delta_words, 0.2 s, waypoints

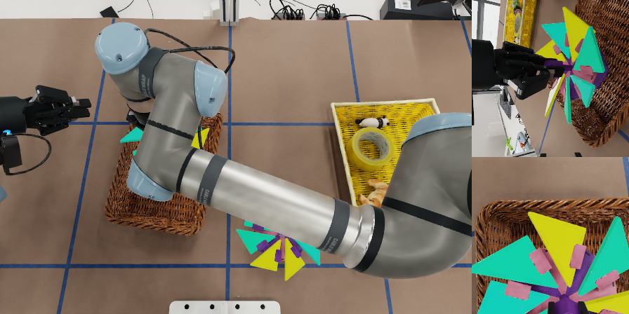R -165 670 309, 0 100 0, 98 0 -18, 27. L -332 594 337, 77 50 41, -44 87 -23, 30. Camera 812, 1 94 35, 100 -1 0

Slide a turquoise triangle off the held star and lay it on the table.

R right 1 up 11 away 16 cw 31 close 27 L right 3 down 3 away 2 open 1
